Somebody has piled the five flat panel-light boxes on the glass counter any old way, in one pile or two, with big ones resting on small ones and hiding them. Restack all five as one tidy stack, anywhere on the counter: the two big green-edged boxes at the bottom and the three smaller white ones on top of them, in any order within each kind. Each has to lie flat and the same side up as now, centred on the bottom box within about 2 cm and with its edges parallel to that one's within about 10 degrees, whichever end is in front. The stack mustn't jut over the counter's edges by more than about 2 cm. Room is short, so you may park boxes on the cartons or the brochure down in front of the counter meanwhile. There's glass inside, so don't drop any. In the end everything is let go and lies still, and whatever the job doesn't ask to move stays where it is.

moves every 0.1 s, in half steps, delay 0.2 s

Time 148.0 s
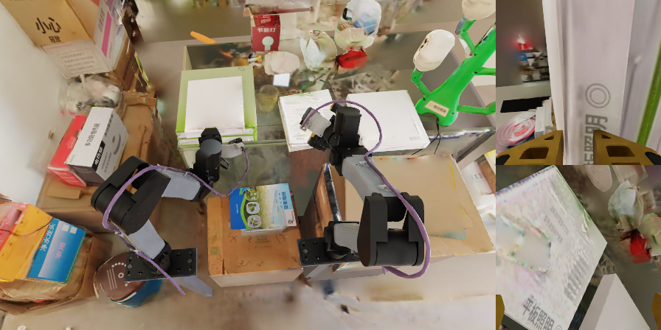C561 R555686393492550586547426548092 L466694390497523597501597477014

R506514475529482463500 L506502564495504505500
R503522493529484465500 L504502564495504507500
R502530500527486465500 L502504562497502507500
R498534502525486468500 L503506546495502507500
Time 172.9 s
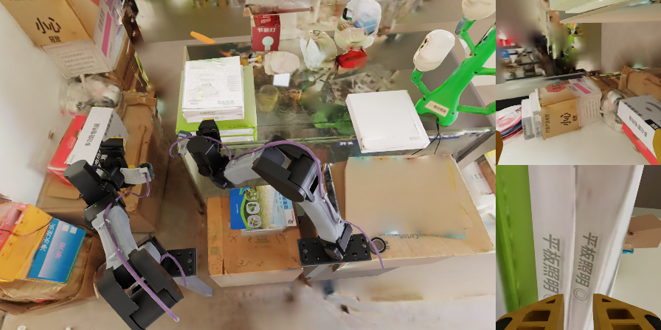C561 R465689396496512599493401512014 L406682362507536593499593464093

R580474481500496514540
R585486486498496511540
R583486489496494511540
R579482487496490513530
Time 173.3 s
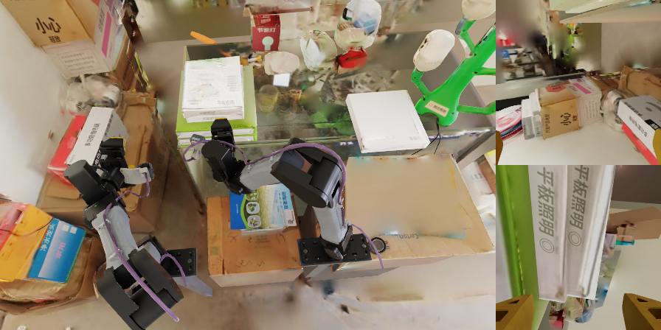C561 R479686390497514599493401513058 L406682362507536593499593464093

R576486484496488513511
R579492485496488511500
R576496484496486511500
R570496485496486511500
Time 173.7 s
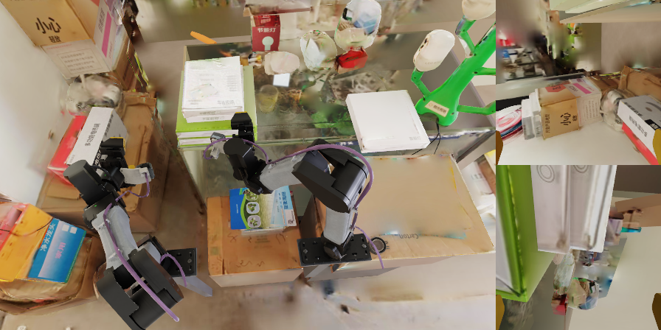C561 R494686390499516599494402516092 L406682362507536593499593464093

R570494485496484511500
R568494485495484509500
R568500483495482507500
R568506481494482503500
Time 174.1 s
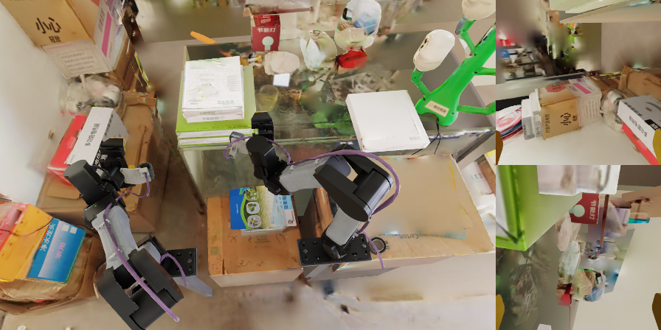C561 R508686390499519598495402519092 L406682362507536593499593464093

R568514479492480501500
R562516480490478500500
R562516480490478500500
R561520478489478498500
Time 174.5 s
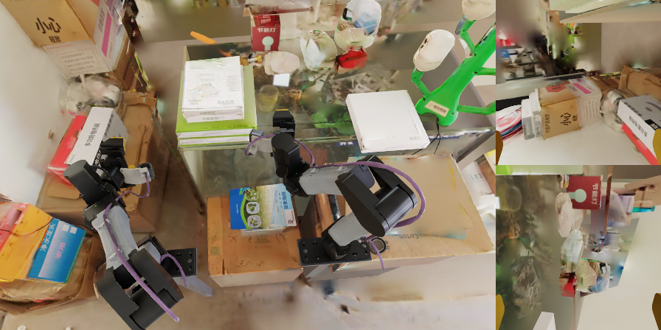C561 R523685391499520598499402520092 L406682362507536593499593464093

R557526475489478498500
R554528473489478498500
R554526471490476500500
R544522473492476499500
